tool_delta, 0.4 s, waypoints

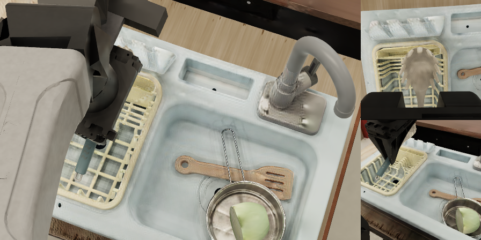R -104 641 212, 7 98 18, 92 1 -40, 11. Camera 767, 0 94 34, 100 0 0

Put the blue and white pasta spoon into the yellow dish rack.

R503503507499501500489
